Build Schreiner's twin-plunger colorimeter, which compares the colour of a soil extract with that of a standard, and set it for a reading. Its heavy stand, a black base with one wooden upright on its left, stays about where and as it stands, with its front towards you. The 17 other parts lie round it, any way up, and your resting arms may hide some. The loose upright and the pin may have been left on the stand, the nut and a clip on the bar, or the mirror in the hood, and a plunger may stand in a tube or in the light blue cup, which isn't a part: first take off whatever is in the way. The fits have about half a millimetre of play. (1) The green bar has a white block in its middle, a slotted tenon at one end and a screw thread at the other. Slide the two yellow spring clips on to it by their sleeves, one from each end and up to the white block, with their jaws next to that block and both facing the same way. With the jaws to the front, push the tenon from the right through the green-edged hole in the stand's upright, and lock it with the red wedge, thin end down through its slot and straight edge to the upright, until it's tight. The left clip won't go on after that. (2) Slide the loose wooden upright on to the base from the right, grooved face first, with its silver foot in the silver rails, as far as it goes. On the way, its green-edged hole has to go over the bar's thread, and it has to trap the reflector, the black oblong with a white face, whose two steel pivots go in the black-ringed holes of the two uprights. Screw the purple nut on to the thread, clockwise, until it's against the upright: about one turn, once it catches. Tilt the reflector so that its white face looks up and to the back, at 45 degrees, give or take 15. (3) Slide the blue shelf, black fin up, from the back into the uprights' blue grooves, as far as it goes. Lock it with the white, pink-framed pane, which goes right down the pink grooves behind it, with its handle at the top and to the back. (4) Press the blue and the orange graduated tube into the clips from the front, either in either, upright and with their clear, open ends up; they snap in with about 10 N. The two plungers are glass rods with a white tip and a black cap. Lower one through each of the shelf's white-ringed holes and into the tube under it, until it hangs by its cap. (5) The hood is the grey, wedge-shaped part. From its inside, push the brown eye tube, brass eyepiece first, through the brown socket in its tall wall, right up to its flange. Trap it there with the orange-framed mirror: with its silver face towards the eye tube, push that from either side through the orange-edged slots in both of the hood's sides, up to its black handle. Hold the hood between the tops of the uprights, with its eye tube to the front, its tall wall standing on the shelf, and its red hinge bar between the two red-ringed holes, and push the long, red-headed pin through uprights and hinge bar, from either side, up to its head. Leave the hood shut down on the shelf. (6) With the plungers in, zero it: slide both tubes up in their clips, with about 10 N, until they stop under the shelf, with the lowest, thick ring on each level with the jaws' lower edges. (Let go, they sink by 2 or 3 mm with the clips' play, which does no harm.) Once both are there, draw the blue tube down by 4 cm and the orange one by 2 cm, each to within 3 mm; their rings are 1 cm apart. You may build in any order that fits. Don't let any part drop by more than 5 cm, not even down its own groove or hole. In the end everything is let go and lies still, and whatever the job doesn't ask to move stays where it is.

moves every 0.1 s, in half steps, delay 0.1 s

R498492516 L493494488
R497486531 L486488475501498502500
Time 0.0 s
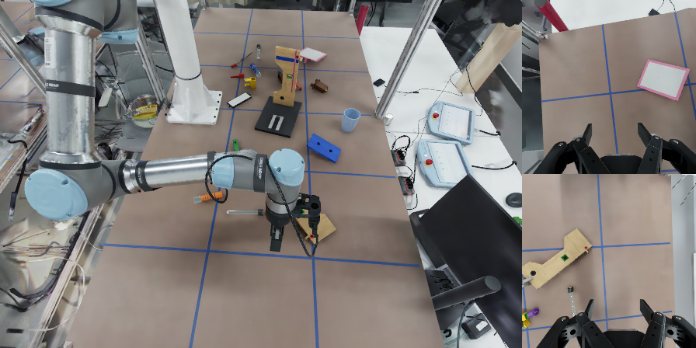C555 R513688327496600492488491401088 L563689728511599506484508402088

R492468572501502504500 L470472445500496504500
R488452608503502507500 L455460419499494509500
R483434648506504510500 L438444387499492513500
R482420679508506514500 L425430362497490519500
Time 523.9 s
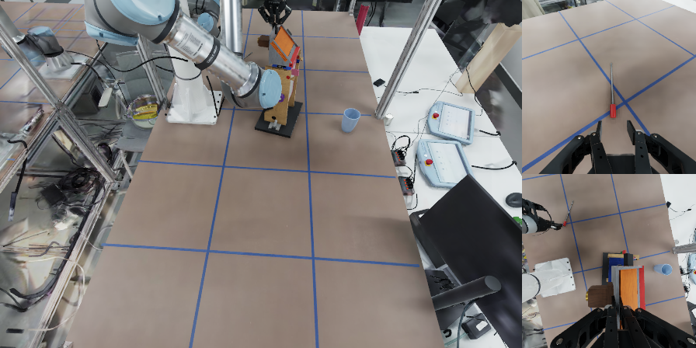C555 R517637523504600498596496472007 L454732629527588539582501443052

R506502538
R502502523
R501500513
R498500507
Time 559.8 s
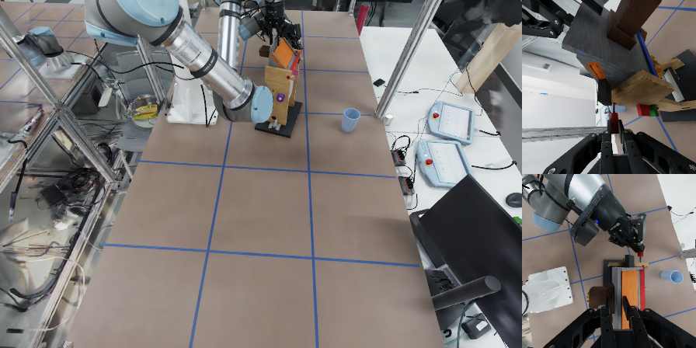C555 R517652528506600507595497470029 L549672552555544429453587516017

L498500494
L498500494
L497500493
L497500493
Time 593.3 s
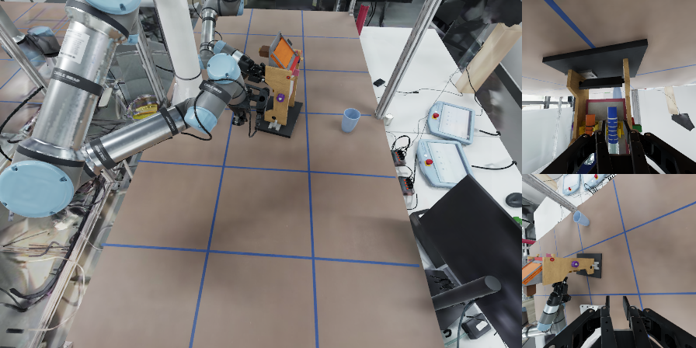C555 R489666432512589543475545414029 L516707541583526451551499586036

hold
hold
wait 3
L507502495500500500505
L515506490500500500505
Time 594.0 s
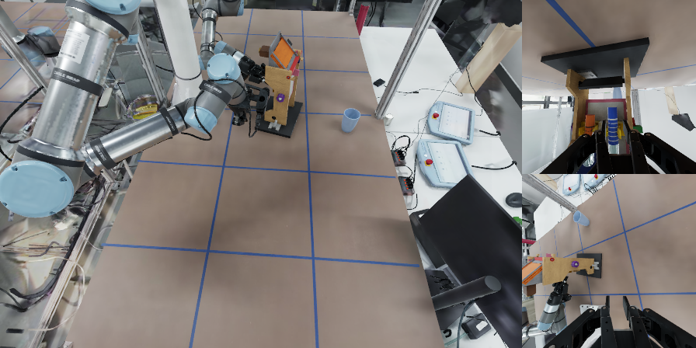C555 R489666432512589543475545414029 L517707540583526451551499586036

L533512481501500502505
L547518471501500502505
L557520465
L563522463
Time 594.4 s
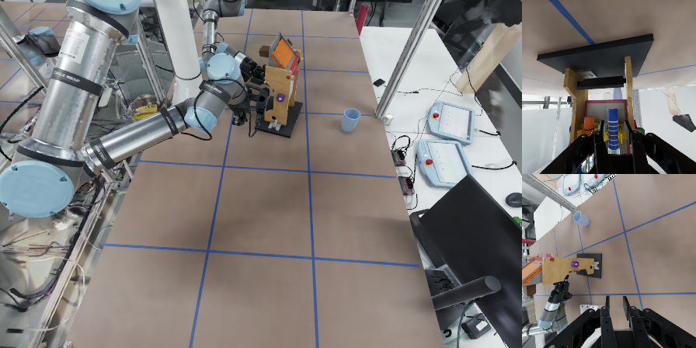C555 R489666432512589543475545414029 L520708538583526451551500586041

L560520466
L553518471
L544514474
L537512479
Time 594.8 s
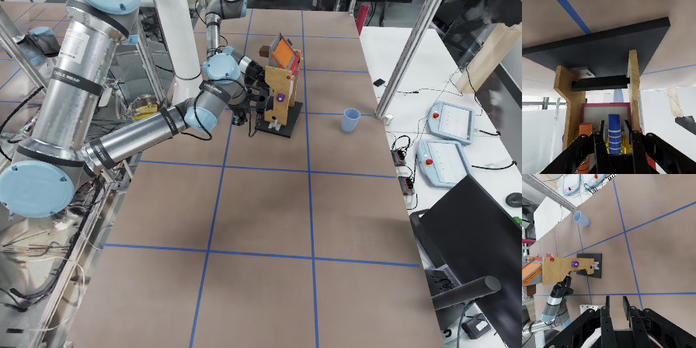C555 R489666432512589543475545414029 L527711534583527451551500586041

L526508485
L516506492
L509502494
L504502499
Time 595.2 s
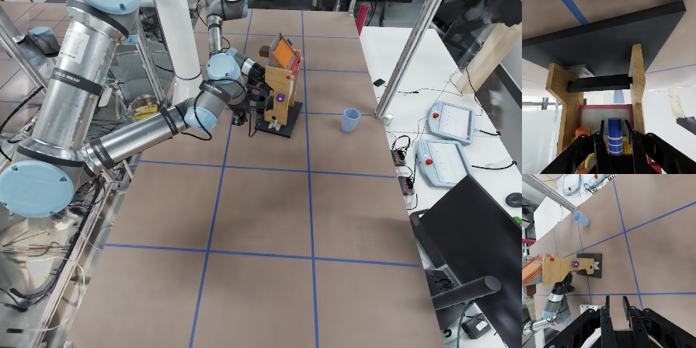C555 R489666432512589543475545414029 L531712532583527451551500586041

L502500499
hold
hold
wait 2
L498500501500500500460
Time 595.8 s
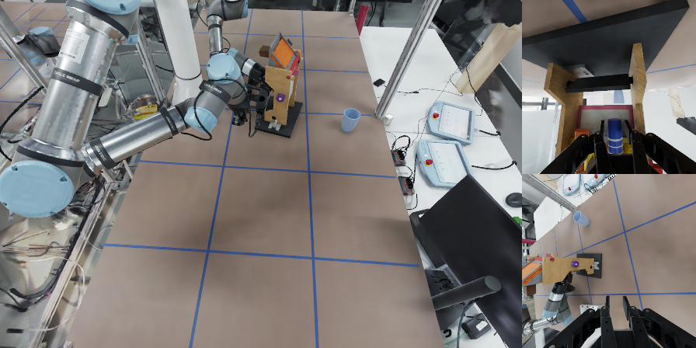C555 R489666432512589543475545414029 L531712532583527451551500586041

L498500501500500500460
L498500501500500500460
hold
L498502501500500500473
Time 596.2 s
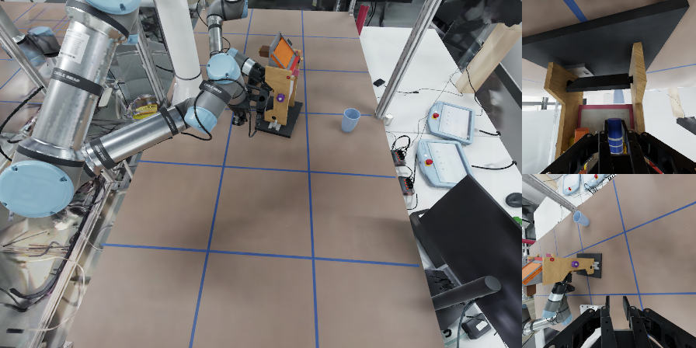C555 R489666432512589543475545414029 L531712532583527451551500586027

L498502501500500500473
L498502501500500500473
L500502500
L499502498
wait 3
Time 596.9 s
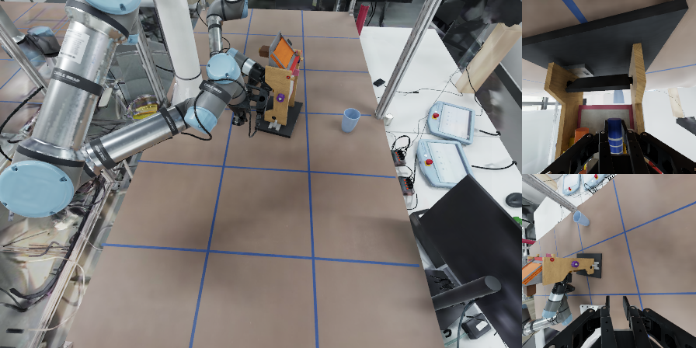C555 R489666432512589543475545414029 L531712532583527451550500586027

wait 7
L500504500
L500510500
L500516500
L500522500
L498526501
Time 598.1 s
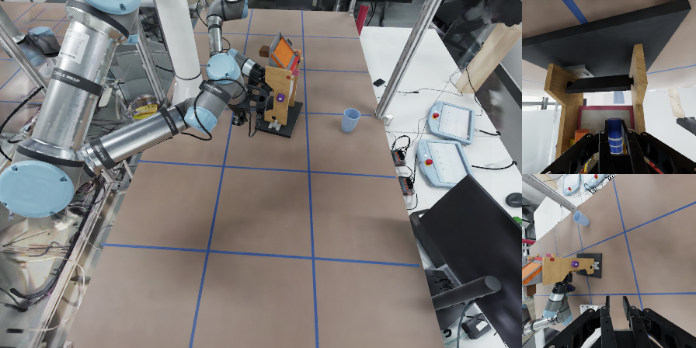C555 R489666432512589543475545414029 L531713532583527451550500586027

L498526501
L498524501
L498520501
L498516501
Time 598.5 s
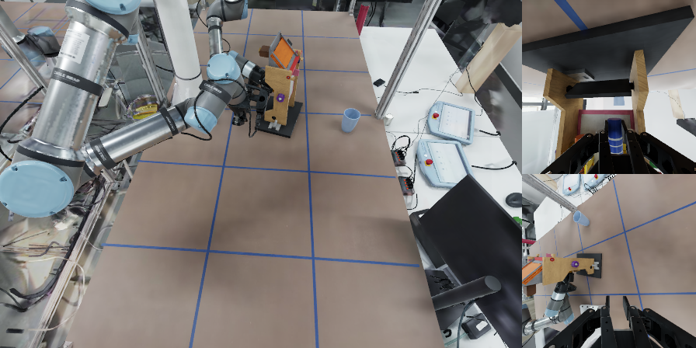C555 R489666432512589543475545414029 L531716532583527451551500586027

L498510501
L498508501
L498504501
hold
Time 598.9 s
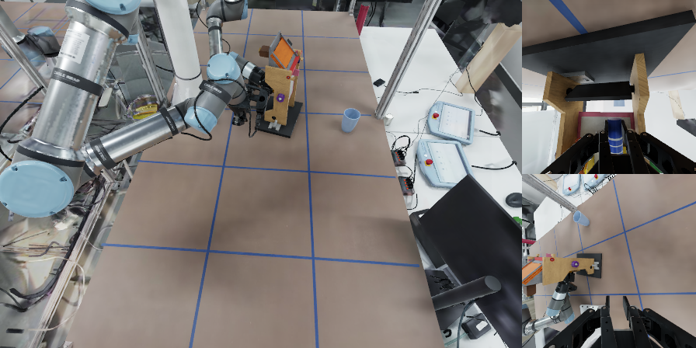C555 R489666432512589543475545414029 L531717531583527451551500586027

hold
hold
hold
L501498502
L501496502
L500496500
L500496500
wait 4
L502498499500500500522
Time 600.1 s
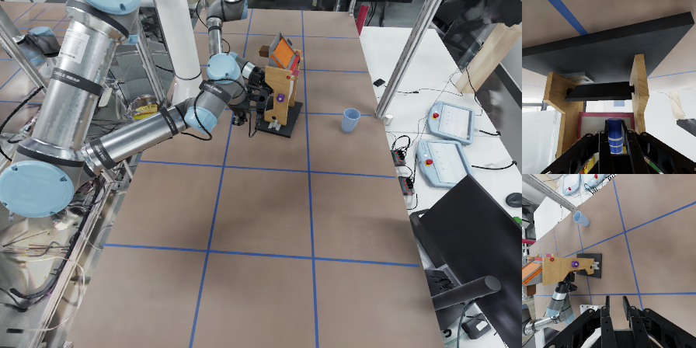C555 R489666432512589543475545414029 L531717532583527451551500586027

L502498499500500500522
L502498499500500500522
L502498499500500500522
L503500501500500500516
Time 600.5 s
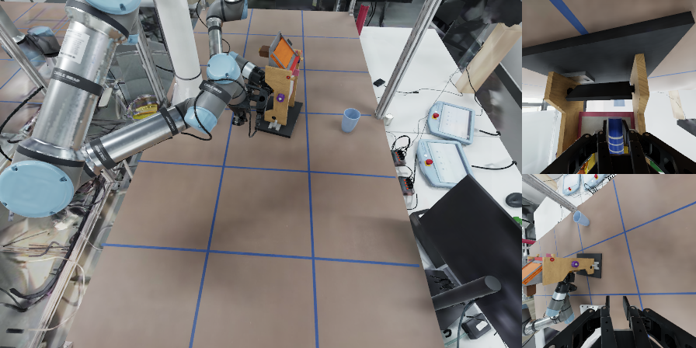C555 R489666432512589543475545414029 L531717531583527451551500586040

hold
hold
hold
hold
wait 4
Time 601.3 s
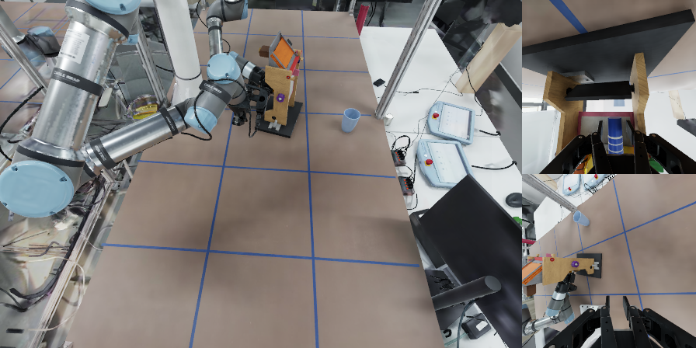C555 R489666432512589543475545414029 L531717532583527451551500586049

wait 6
R503506514499500498506 L486494508
R506512528498500494506 L474490515
R511524560493498488506 L451482528
R514532591489498478506 L429478538502502499500
R518542622483496468500 L417466558512516493500
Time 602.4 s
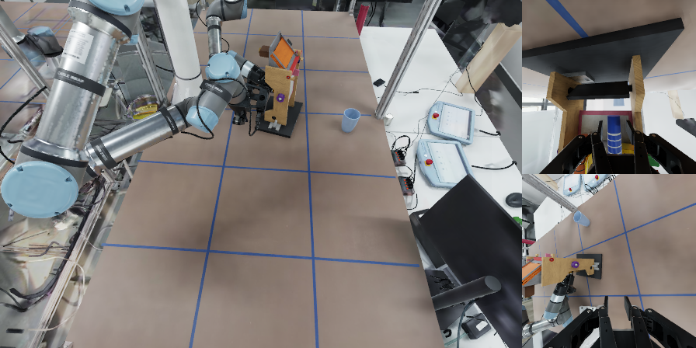C555 R490668435514590542476544414035 L528716533583527451551500586049

R521548646479496457500 L409456574523530489500
R520550660476494449500 L418442592538548481500
R515550666474494444500 L429432605548560475500
R511546670470494439500 L446424614555570470500
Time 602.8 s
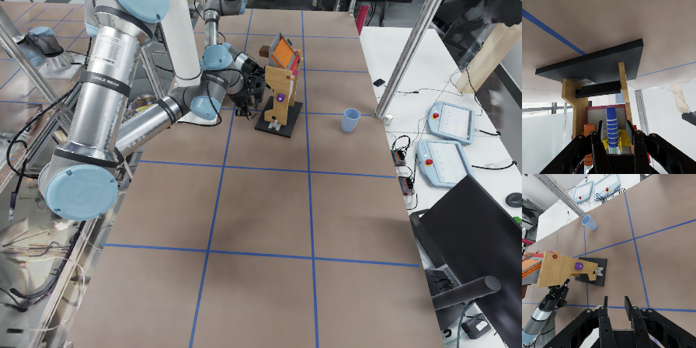C555 R492674451528590535485540409035 L519711542579528445559490580049

R507544671469494437500 L459420619560576466500
R503542673468494435500 L472416620562580465500
R498540677467494433500 L476416619563582464500
R496538682467494433500 L479418618565584464500
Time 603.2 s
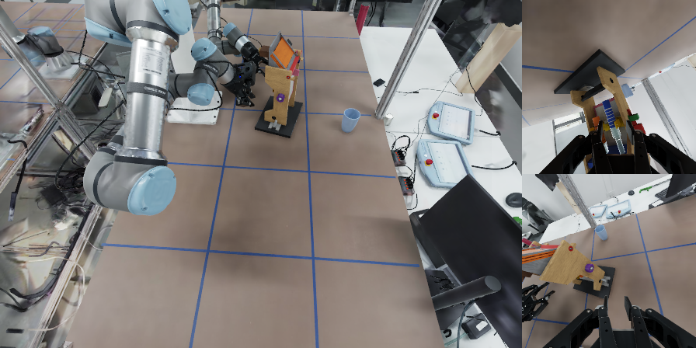C555 R494680471550584524496530405035 L513702556564534431577465553049

R495542685466494434500 L481422617565584464500
R499544685466494436500 L481424617565586464500
R504546685467494438500 L481426617565586464500
R521550664472494444500 L481426617565586464500
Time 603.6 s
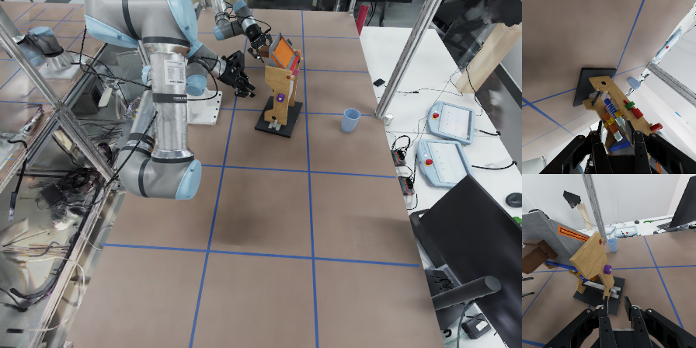C555 R495686493570570514504516401035 L512693570543546423582443512049

R537554644474494450500 L480426619565586464500
R559556606481496462500 L478426620565584464500
R576558573485496474500 L476426621565584464500
R575550544492498484500 L475424622564582466500
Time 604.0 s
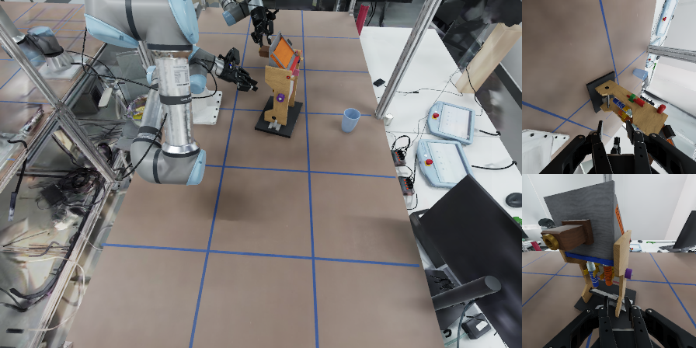C555 R499693510583555509508504400035 L510685584524563426568435467049

R570542524494500491500 L473422624562582467500
R550528513 L471422623559576469500
R531518507 L471422623556572472500
R517510504 L471428612546560475500
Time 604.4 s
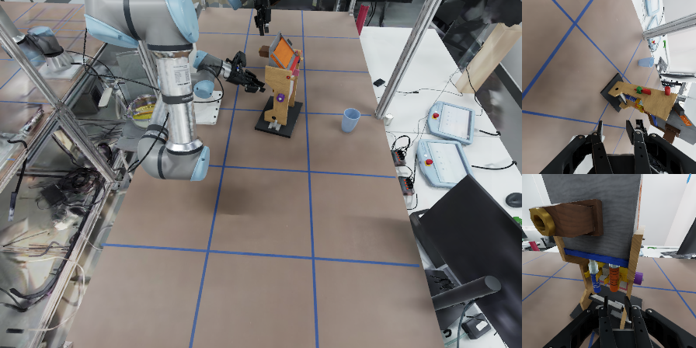C555 R507698514586551508509500400035 L507676598512579439541441431049

R509506501 L474434603540552480500
R504502500 L477446584528538485500
L481456567520528490500
L488470546512518493500
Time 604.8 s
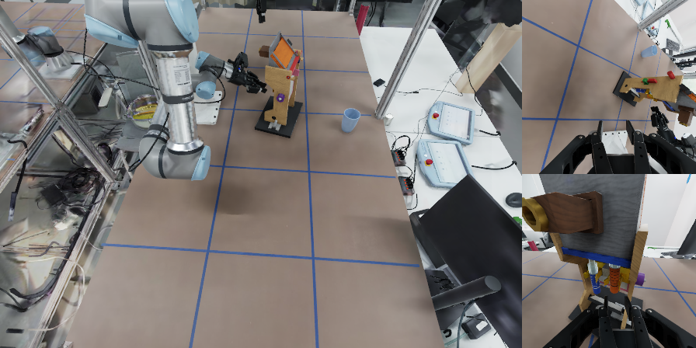C555 R508699514586551508509500400035 L504668611507587452519451415049

L493480526507510497500
L497488514504506499500
L498494507
L499496503
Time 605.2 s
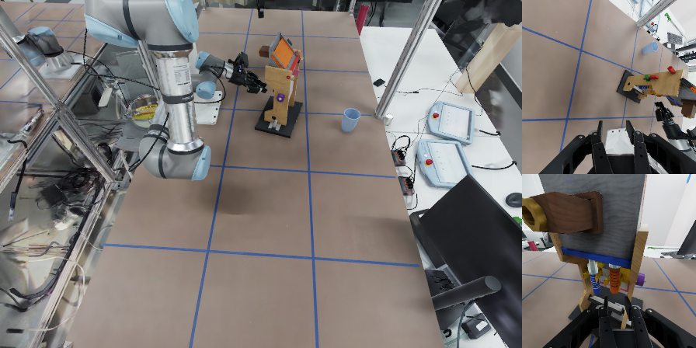C555 R508699514586551508509500400035 L503665615506589455513455412049

hold
hold
hold
hold
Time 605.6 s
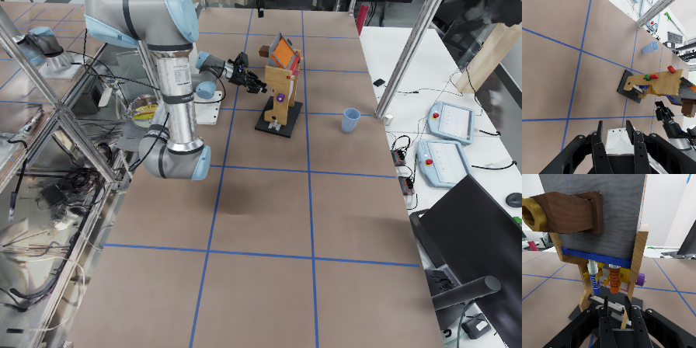C555 R508699514586551508509500400035 L503665616506589455512455412049

hold
R509506501
R518510502
R536522503
R551532504
R562538504
R569540505
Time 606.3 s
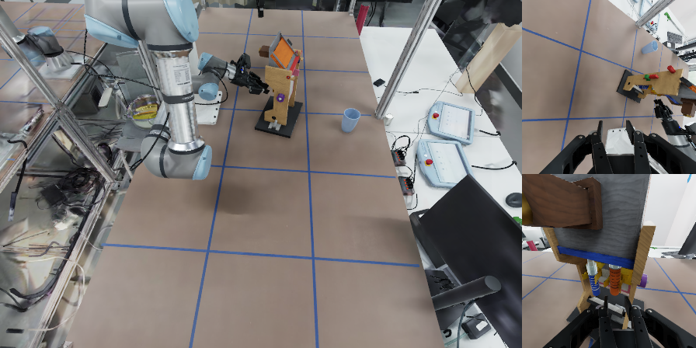C555 R512701515586551508509500400035 L503665616506589455512455412049

R564536505
R558532505
R549526504
R540522504
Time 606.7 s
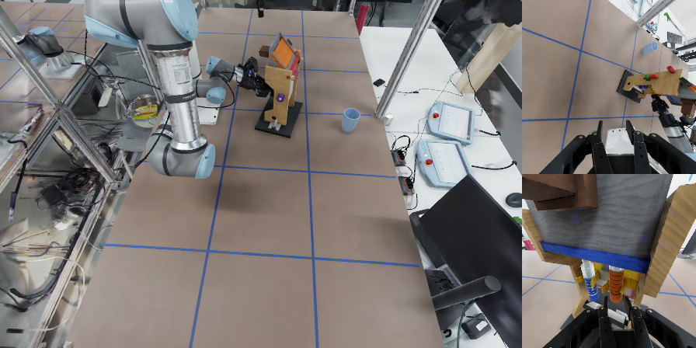C555 R519705515586551508509500400035 L503665615506589455512455412049

R529516502
R518510502
R511506500
R506504500
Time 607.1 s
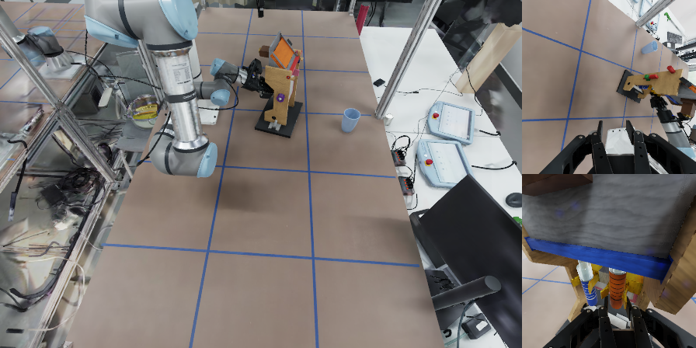C555 R523707516586551508509500400035 L503665615506589455512455412049

R504502500
hold
hold
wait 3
R498500501499498498465
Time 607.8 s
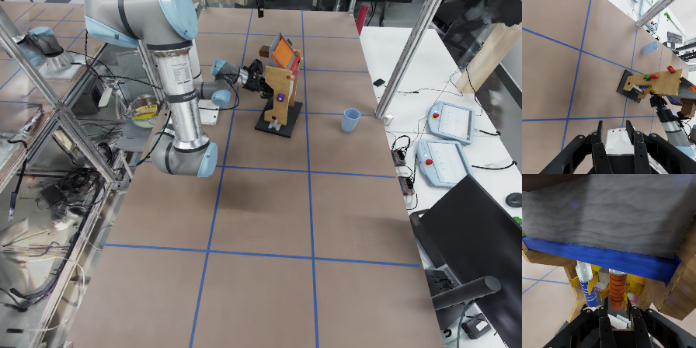C555 R524708516586551508509500400035 L503665615506589455512455412049

R498500501499498498465
R497500499499500498465
hold
R497502499500500500474
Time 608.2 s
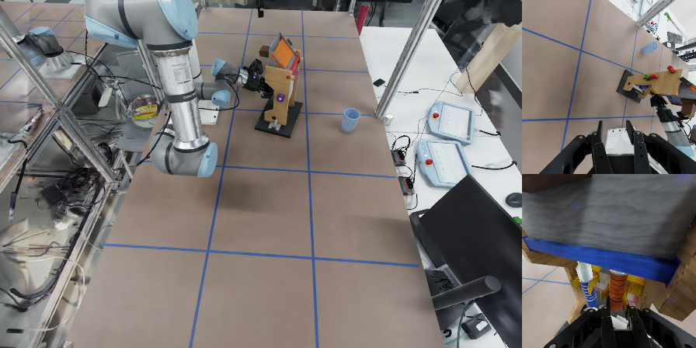C555 R524708516586550508509500400027 L503665615506589455512455412049

R497502499500500500474
R500502500501500502474
R500502500
hold
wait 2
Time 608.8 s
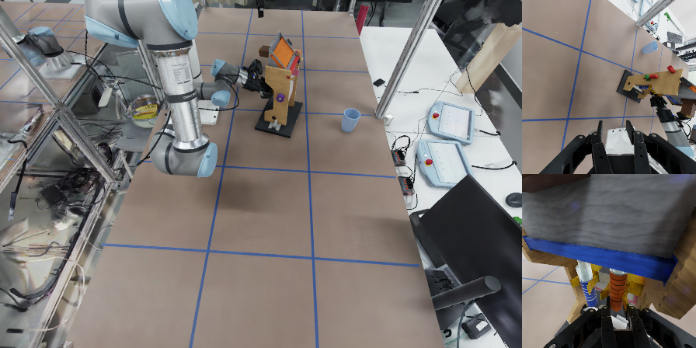C555 R523708516586550508509500400027 L503665615506589455512455412049

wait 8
R500508500
R500514500
R500522500
R500528500
R500526500
R501524502
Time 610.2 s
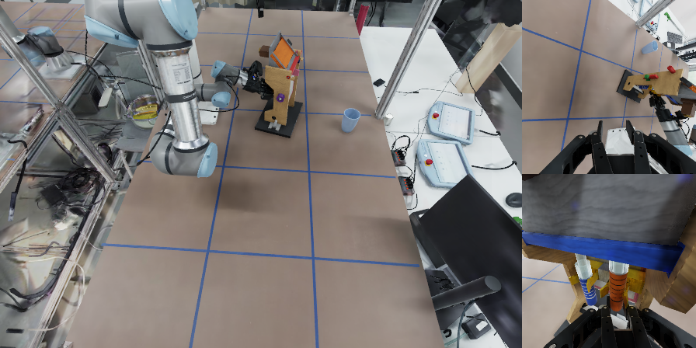C555 R523710516586550508509500400027 L503665615506589455512455412049

R501518502
R501512502
R501508502
hold
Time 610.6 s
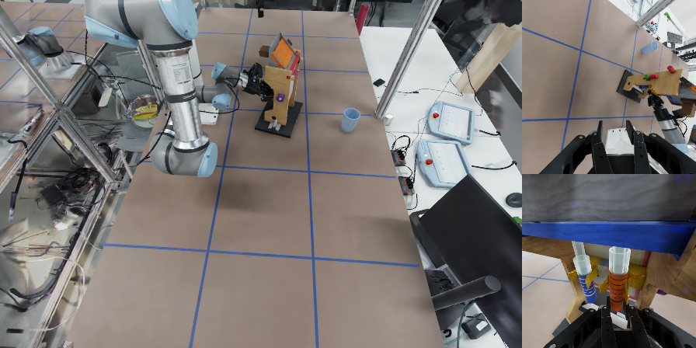C555 R523712516586550508509500400027 L503665615506589455512455412049

hold
hold
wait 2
R498500501499500498514
R498498501499500498509
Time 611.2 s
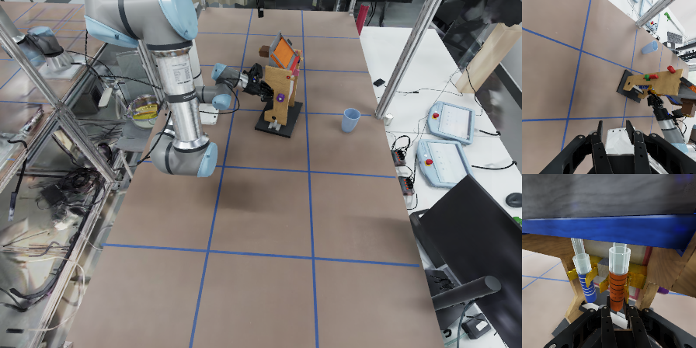C555 R524713516586550508509500400027 L503665615506589455512455412049

R498498501499500498509
R498498501500498500509
hold
hold
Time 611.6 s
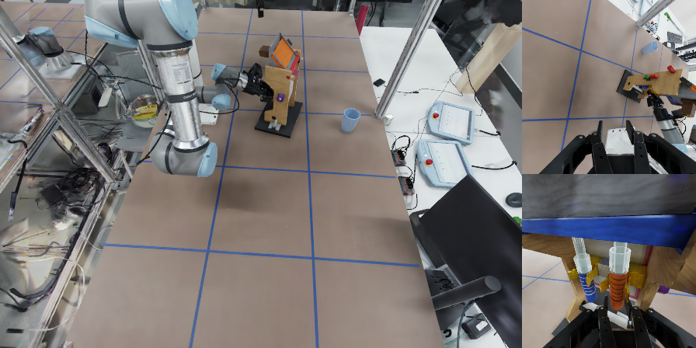C555 R523713516586550508509500400036 L503665615506589455512455412049

hold
hold
hold
hold
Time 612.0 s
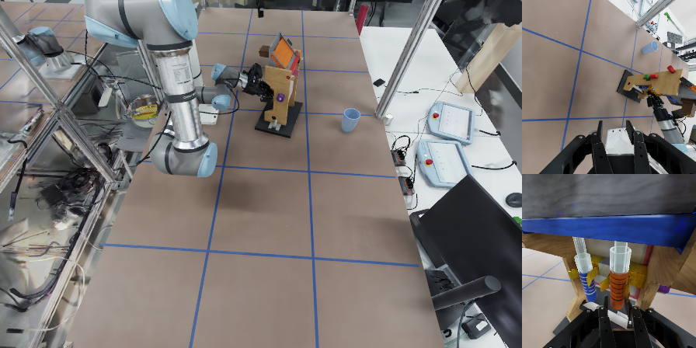C555 R523713516586550509510500401036 L503665615506589455512455412049

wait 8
R500500500500500500465
R501500502500500500465
R501500502500500500465
hold
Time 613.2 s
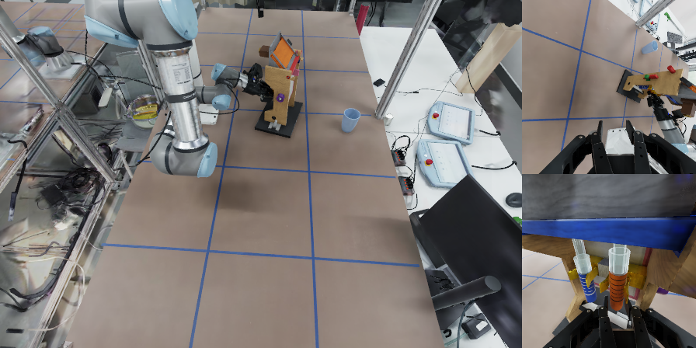C555 R523712516586550509510500400031 L503665615506589455512455412049

R500502500500500500474
R500502500500500500474
R500502500500500500474
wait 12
R500496500
R500492500
R500488500
R500486500
R500486500
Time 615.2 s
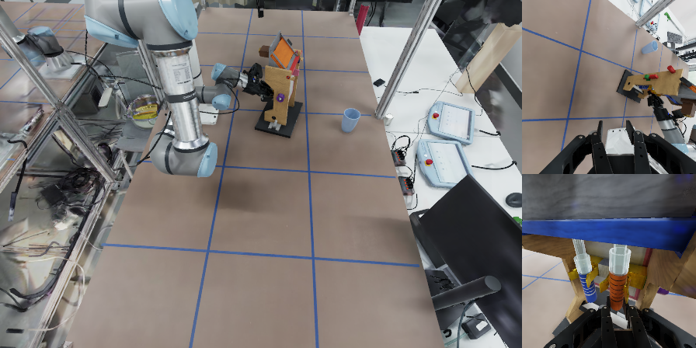C555 R523712516586550508510500400027 L503665615506589455512455412049

R500490500
R502492499
R502494499
R502496499
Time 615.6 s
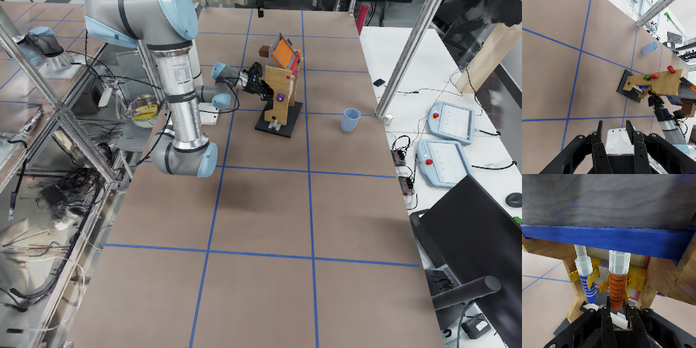C555 R523711516586550509510500400027 L503665615506589455512455412049

R502496499
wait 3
R502500499
R502504499
R502506499
R502510499
R500510500
R499508498
R499508498
R500506500
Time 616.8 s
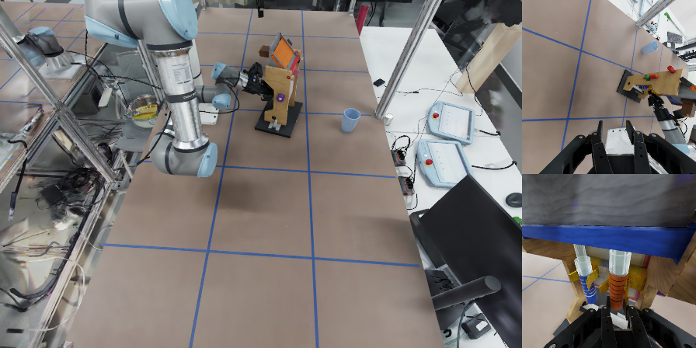C555 R524711516586550509510500400027 L503665615506589455512455412049

R500506500
R500506500
R500504500
R498504501
hold
R498506501
R498508501
R498508501
R498506501
R498506501
R498504501
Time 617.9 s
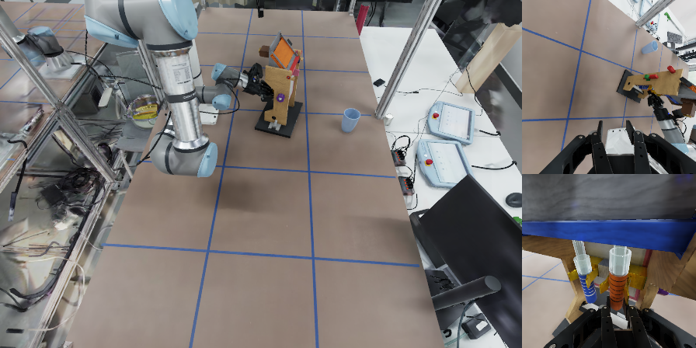C555 R524712516586550509510500400027 L503665615506589455512455412049

R498504501
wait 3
R498502501500500500514
R498502501500500500509
R498502501500500500509
R498500501500500500509
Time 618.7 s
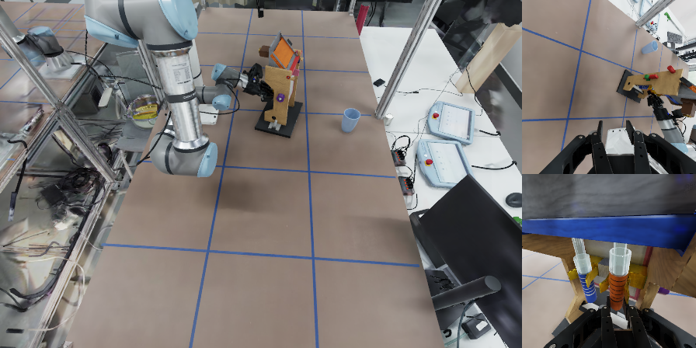C555 R524713516586550508510500400029 L503665615506589455512455412049

R500500500500500500505
hold
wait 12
R487492499 L503508486500500496493
R473484498 L506516472502502493493
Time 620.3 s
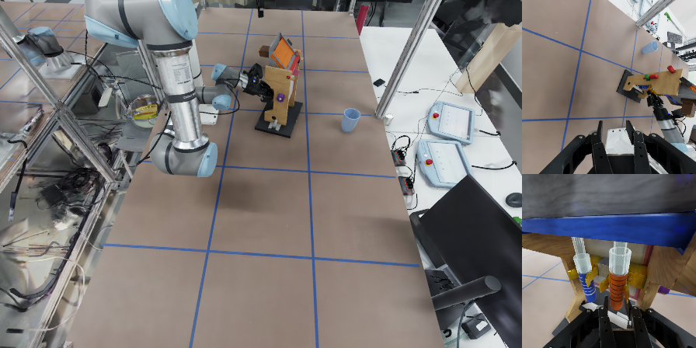C555 R524713516586550508510500400036 L503665615506589455512455412049

R448470494 L509534436504506483493
R429460494 L511550408505510474490
R416448477506502509500 L514566376507514458500
R407438461508502516500 L515578357511518446500
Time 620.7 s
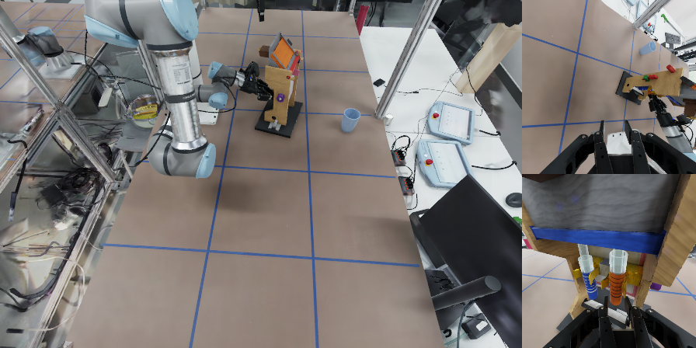C555 R519710515586550508510500400036 L504669609511589456508456411042

R413430425515504528500 L512582345513522435500
R419424392520504540500 L510582339514524426500
R433422363525504548500 L505580337514526421500
R443422342527504554500 L501580337515526419500
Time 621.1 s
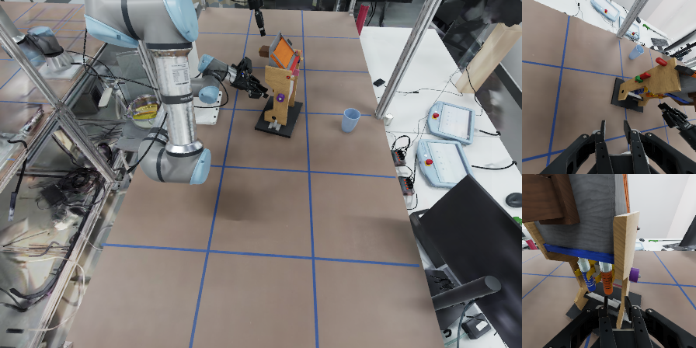C555 R509701508581558510508507401036 L506679592530586459490461409039

R455422331531506557500 L497578334515528419500
R460422327532506560500 L492576331515528419500
R461422328533506562500 L493580329515528419500
R462422330533506562500 L497582327515526419500
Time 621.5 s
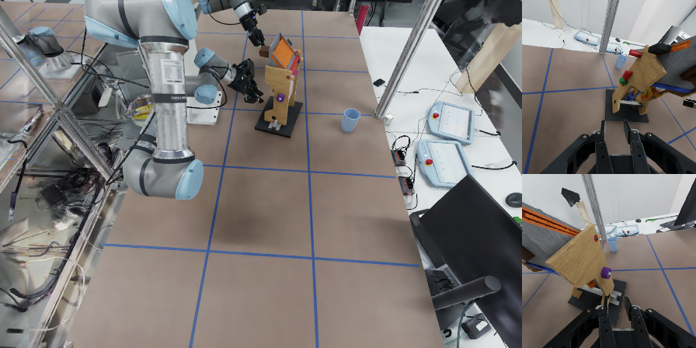C555 R503693488566573517503520402036 L507689572553575460468474409039

R459422334533506562500 L511584335515524428500
R457422334533506562500 L525586344513520435500
R453420336533506562500 L546580370511516451500
R449418337532504560500 L564576394508510465500
